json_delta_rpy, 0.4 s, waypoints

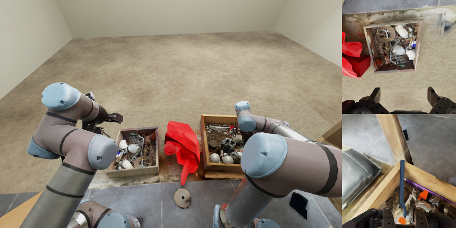R 439 -409 109, -36 -35 -87, -54 83 -11, 33. L 375 370 423, 48 1 -88, -3 100 0, 87. Camera -47 60 922, 69 4 -72, 4 -100 -2

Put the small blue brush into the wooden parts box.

{"right": {"position": {"x": -6.1, "y": -1.3, "z": 0.1}, "rotation": {"roll": -0.8, "pitch": 0.4, "yaw": -1.0}, "grip": 0.39}}
